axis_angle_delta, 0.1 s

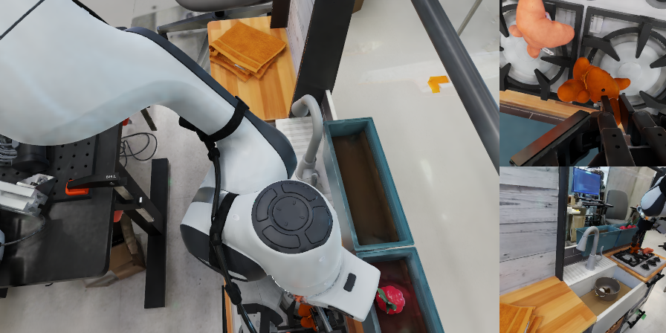R 699 -324 97, 20 -12 -97, -21 96 -16, 14. Camera 589 -370 701, 2 45 -89, 100 -6 -1

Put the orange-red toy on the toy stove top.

position: 0.7 -0.3 0.0; rotation: 0.32 -0.87 0.37 1.4; gripper: 0.0
